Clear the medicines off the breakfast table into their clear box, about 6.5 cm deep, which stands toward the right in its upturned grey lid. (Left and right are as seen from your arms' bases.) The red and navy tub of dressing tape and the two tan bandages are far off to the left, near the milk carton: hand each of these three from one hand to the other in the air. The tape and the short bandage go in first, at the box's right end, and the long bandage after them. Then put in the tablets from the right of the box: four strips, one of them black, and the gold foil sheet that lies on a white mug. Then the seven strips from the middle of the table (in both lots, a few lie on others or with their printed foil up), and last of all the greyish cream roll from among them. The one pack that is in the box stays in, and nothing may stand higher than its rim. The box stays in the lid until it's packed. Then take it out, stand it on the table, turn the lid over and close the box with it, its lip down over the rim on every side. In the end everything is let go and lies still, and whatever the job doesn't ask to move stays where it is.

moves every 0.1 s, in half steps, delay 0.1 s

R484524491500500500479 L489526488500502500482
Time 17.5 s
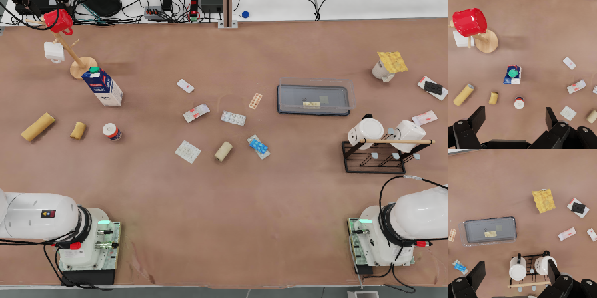C569 R640635412501600498599499490089e635588298 L376640404504600502600496505089e372585284

R466548484500498500479 L481550475500504500482
R452568477500498500480 L470572463500506502482
R458556474 L474556464502506502500
R456556464 L470556455502508502500
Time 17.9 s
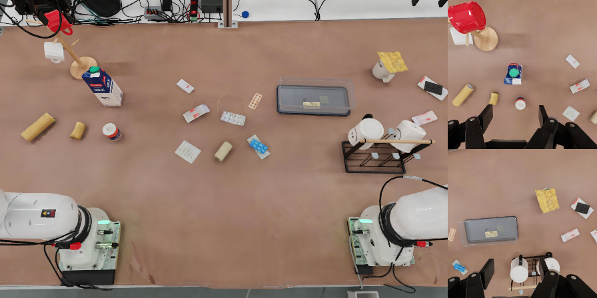C569 R636641412501600497600499492068e635588297 L374648403504600500600496504071e371585283

R457554458 L469554449504508501500
R452562455 L464564446504510501500
R463546461 L472546455504508501500
R461550459506502499500 L472550453504508501500
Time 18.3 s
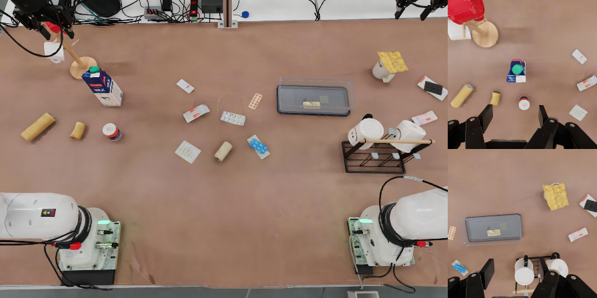C569 R630649410500600496600499492068e634587294 L370656399504600500600496502071e371584280

R459554459 L470554451505508503500
R454564456 L467566448505508503500
R466548462 L473548457503508504500
R463552461504500499500 L470550453503508504500
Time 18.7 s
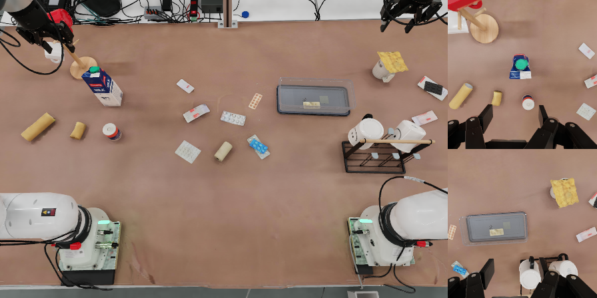C569 R623659406500600497600500493068e633586289 L366667394504600500600496500071e371584275

R462554463 L468552453503510504500
R455562460 L463564450505510503500
R466546464 L469546459505508503500
R464548463 L468550455505508503500
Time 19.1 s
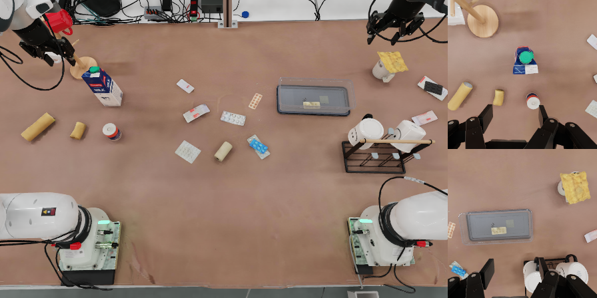C569 R617669403500600497600499494068e633585287 L363677389504600499600496497071e370584273

R460552463 L468552453505508505500
R453560461504502501500 L465562450505510505500
R465544466 L473544459505508503500
R462548465 L471546457503508504500
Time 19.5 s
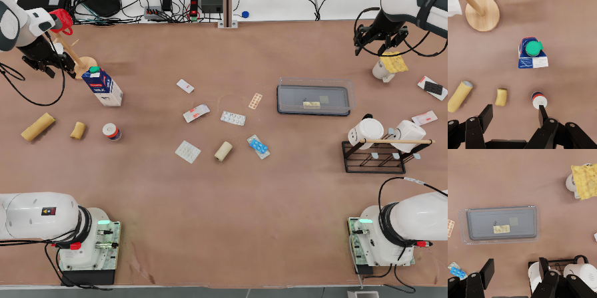C569 R612676400501600497600499494068e632585286 L359686385503600499600497495071e370584271

R460550465 L468550455503510504500
R451558461504502501500 L464560452505510503500
R461542467 L474544461505508503500
R458546466 L471548459505508503500
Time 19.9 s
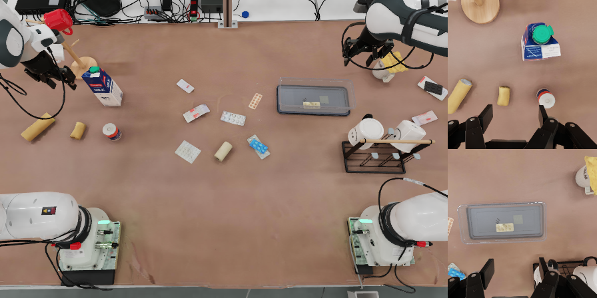C569 R605686396501600498600499496068e631585286 L355696380503600499600497492071e369584270

R457550468 L471550457505510503500
R452562467505502503500 L466560454505510503500
R461548471 L474544461503508504500
R459554472 L472550461503508504500
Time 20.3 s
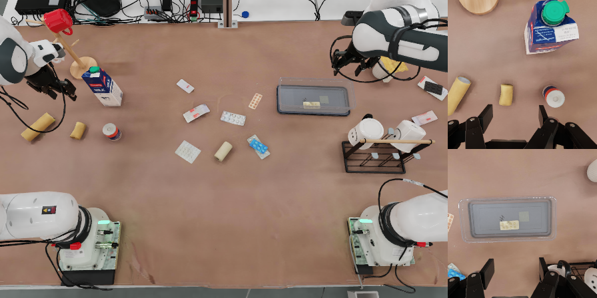C569 R599694393501600499600499497068e630585286 L351706374502600499599497489071e369584270

R456558472 L470554463503510504500
R447568472 L465566460503512504500
R457552478 L471552469502510502500
R471534486 L471560467500508502500
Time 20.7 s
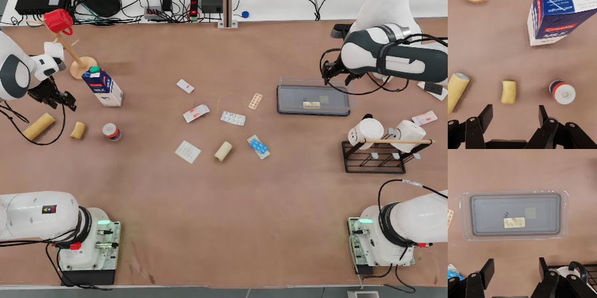C569 R593703389501600500600499497068e629585286 L348714369502600500599498487071e368584270

R487512495 L467566470501508504500
R494500499 L465572468501510504500
R496496499 L470562473498508502500
R496496499 L472556475498508502500
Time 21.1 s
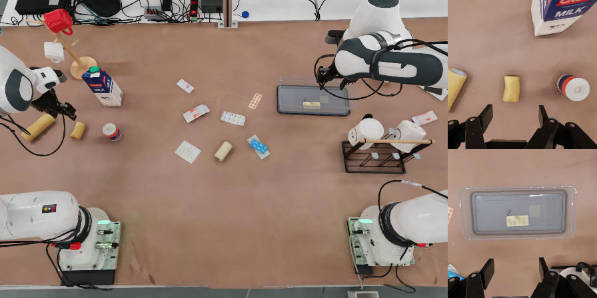C569 R591706388501600499600499497068e628586288 L344721365501600501599499485071e367584273

R495496497 L476548481500508502500
R497498496 L478542484501508504500
R499498496 L480538484500508502500
R499498496 L483532485500506502500
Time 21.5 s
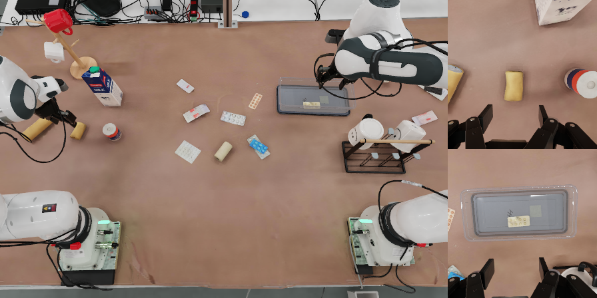C569 R590706388500600500600500495068e628586288 L341730361501600500598499482071e366584277

R501498496 L483526487500506502500
R501498496 L483524489
R501498496 L485522489
R502498498 L486522491
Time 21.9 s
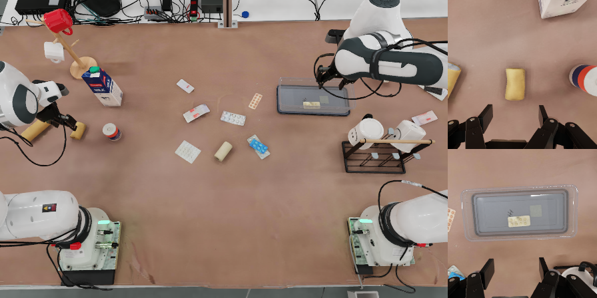C569 R590706388500600500600500495068e628586288 L340733360501600500598499481071e365585280

L486522491
L488518492
L491512494
L493508495
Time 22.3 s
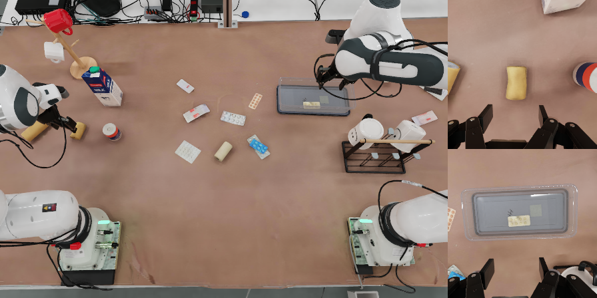C569 R590706388500600500600500495068e628586287 L339735359501600500598499481071e365585282

L493506497
L493504497
L493504497
L493504497
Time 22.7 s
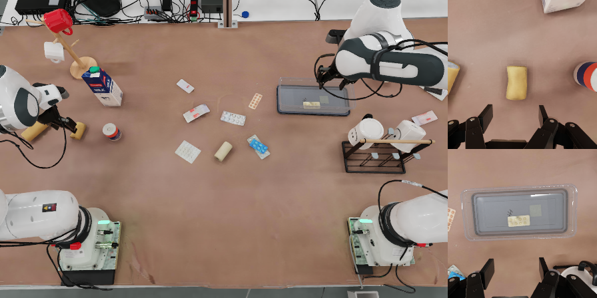C569 R590706388500600500600500495068e628586287 L339736358501600500598499481071e365585282

L495504497
hold
hold
hold
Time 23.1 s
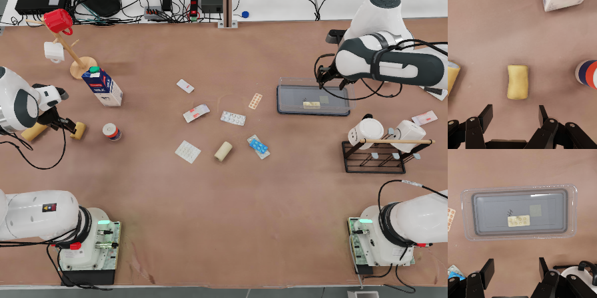C569 R590706388500600500600500495068e628586287 L338736358500600500598500480071e365585282

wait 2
L499524506500502500500
L500546510500504500500
L500566512
L502574512498504500500
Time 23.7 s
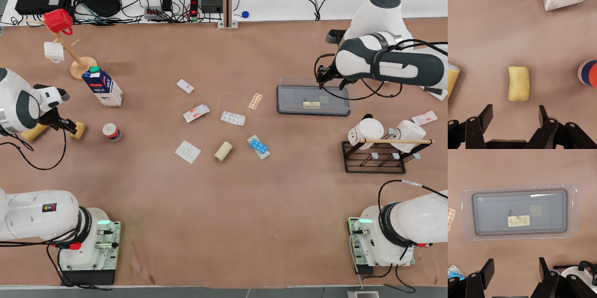C569 R590706388500600500600500495068e628586287 L337739358500600501597501478071e364586285

L504560511
L507550515
L510538518
L512530520
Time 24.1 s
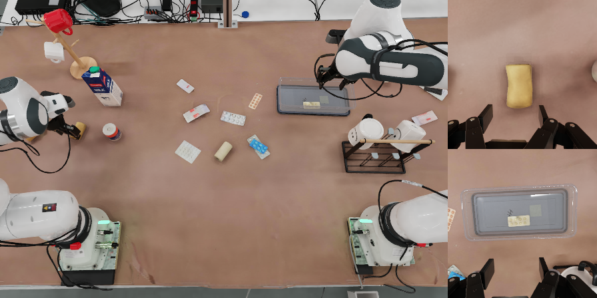C569 R590706388500600500600500495068e628586287 L336748358498600500597502476071e363589295

L512522518
L511520516
L509518516
L509518514
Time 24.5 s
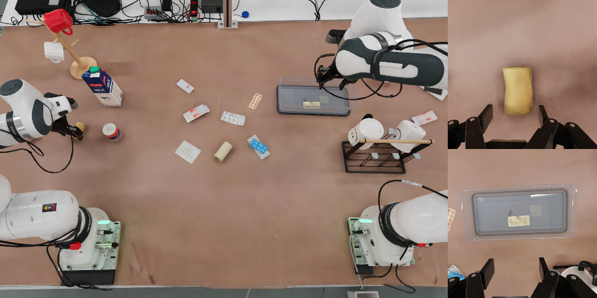C569 R590706388500600500600500495068e628586287 L337752358498600500597502475071e363591300

L509520514
L507522515
L507518513
L505512513
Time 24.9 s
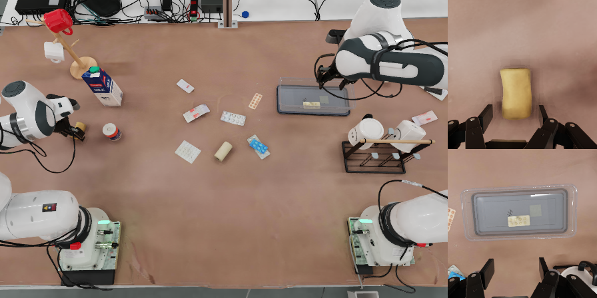C569 R590706388500600500600500495068e628586287 L337754358498600500597502475071e362592302

L505506513
L507502513
L507500513
L507500513
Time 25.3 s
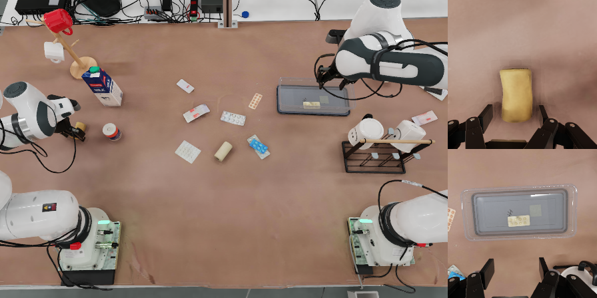C569 R590706388500600500600500495068e628586287 L337755359498600500597502475071e362593304

L506500511
L503502505
hold
hold
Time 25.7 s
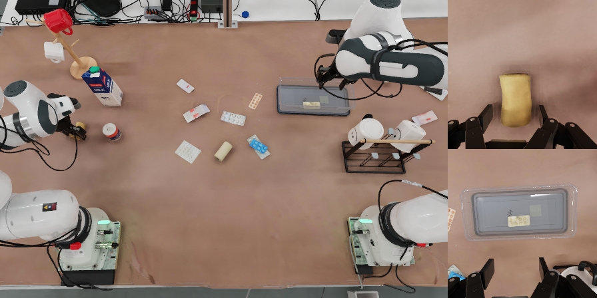C569 R590706388500600500600500495068e628586287 L338755360499600501597501476071e362593304

hold
hold
L502498500500500498460
L502498500500500498460
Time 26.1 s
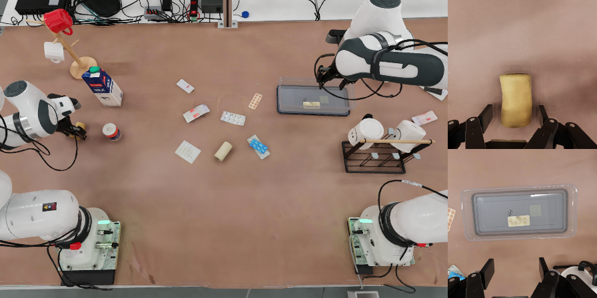C569 R590706388500600500600500495068e628586287 L338755360499600500597501477071e362593304

L502498500500500498460
L500498498500500500460
L500498498500500500461
L502498498500500500463
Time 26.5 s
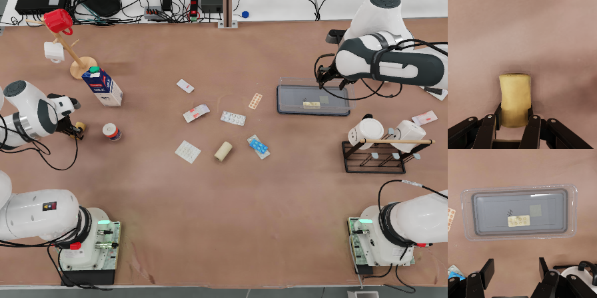C569 R590706388500600500600500495068e628586287 L338755360500600500597500477037e362593304

L502498498500500500463
L502498498500500500463
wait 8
R472498502504492509500 L502468500
R445496503506486521500 L502438500
R434498499507486525500 L502422500
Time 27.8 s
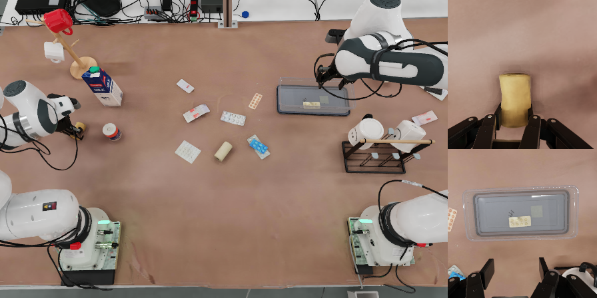C569 R590706388499600500600501496068e628586287 L338755360500600500597500477037e362593304

R428500496506484527500 L517404505505500495490
R423502493508484529500 L536400505508500490490
R425502491508484529500 L546406503508500488490
R427502491508484529500 L568424502510502482490
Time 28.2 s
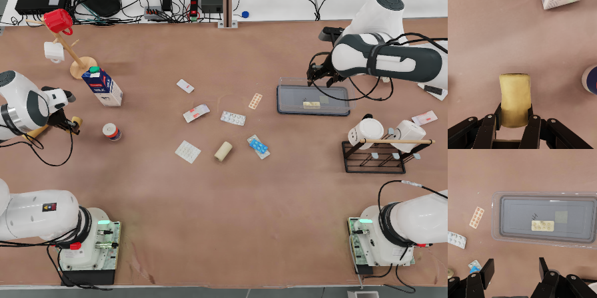C569 R577705390483598504598517505068e627586288 L340744361503600500597497476037e364588293

R429502490508484527500 L585442507514504477490
R427500491508482527500 L598456509517504472490
R447502490506488519500 L573472506512504481490
R445502493506488519500 L573476506512504479490
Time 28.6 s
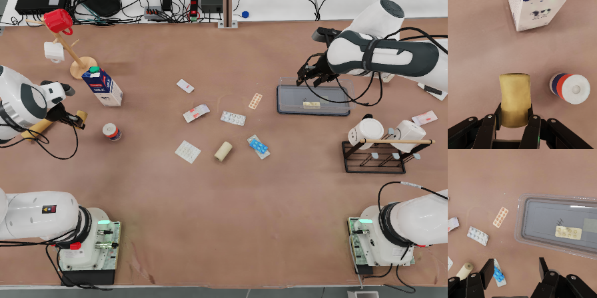C569 R567704390468595506594531514068e627586288 L351736363516599506596486474037e366585284

R440500494507486523500 L577474509512502477490
R429500494508484527500 L588470512515504472490
R446500495506488519500 L568474511512502481490
R442500498506488519500 L569472510512502481490
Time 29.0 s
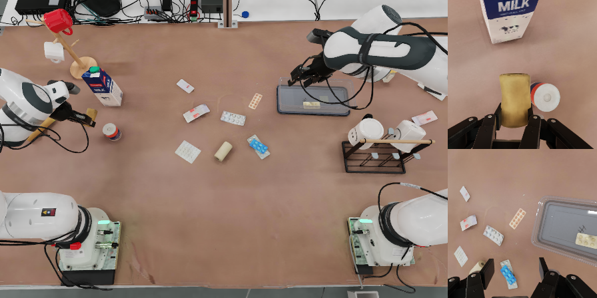C569 R558704390456590506588541521068e626586290 L363733365528595510593476472037e368585281

R434496499507486523500 L574470511514502477490
R423494502508484527500 L586468513517504472490
R439496502506488519500 L563474509512502479490
R438498505504488520500 L563472509512502479490
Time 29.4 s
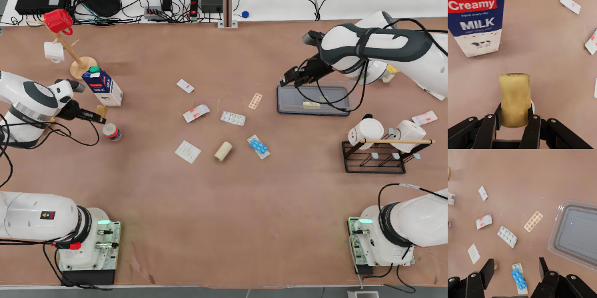C569 R550704389446584506582550529068e624587292 L375731367540590515589466468037e368584280

R429496504505486524500 L568470513514502477490
R419494502506484529500 L581468516517502474490
R437496501504486522500 L558474515512500481490
R434496499504486522500 L560474516512500481490
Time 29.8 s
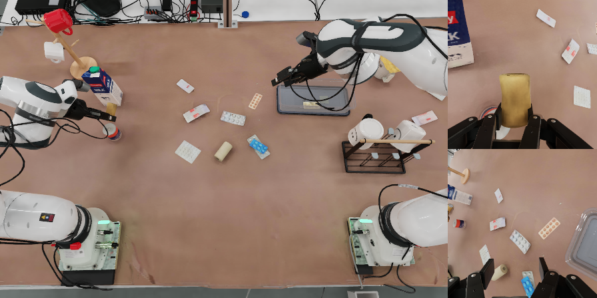C569 R542704390437577506574558535068e622588296 L386728368551584519583457464037e369584279

R428492498505486525500 L567472517514500477490
R418488498506482529500 L580468522515502472490
R436492499502486522500 L557474519512502481490
R435492501503486524500 L557478521510502482490
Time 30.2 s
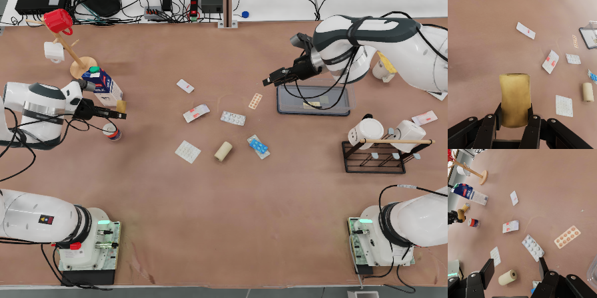C569 R533703390428570504564564542068e621590300 L398724369562575523577449460037e370584279

R429492502503486526500 L564478524512500479490
R420490500506482531500 L579478525513500475490
R437492501505486524500 L557490521509500482490
R437494503505486524500 L559496520507502482490
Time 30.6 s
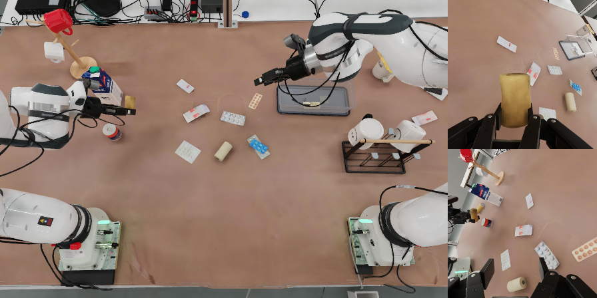C569 R524703390421561501554570548068e619593305 L409719371571565527569443456037e370584279

R433492503505486525500 L564498524508502480490
R423488502506484531500 L577498527510502478490
R439490502503486526500 L558510523505502485490
R439492502503486526500 L562512522505504485490
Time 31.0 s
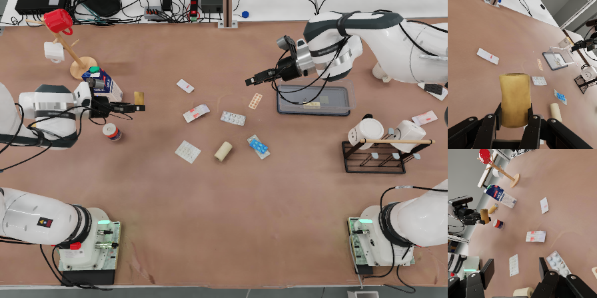C569 R517703391415553497544573553068e617595309 L419715373579554530561438452037e371585281

R434490505504486528500 L568508525507504482490
R425488503506484531500 L579504529510504478490
R439490502505488524500 L560512522505502485490
R437492503505486525500 L564516522505502485490
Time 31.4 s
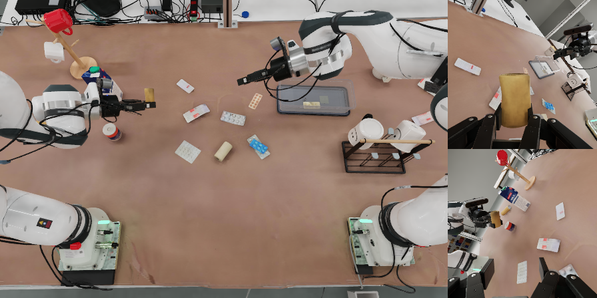C569 R507702391409541492530576558068e615600316 L431711375586541531551433446037e373586286

R433490503506486527500 L570512524506502480490
R425486503506484531500 L583508526508504478490
R440490504503488526500 L561516520505502485490
R437492503503486526500 L566518521505502485490
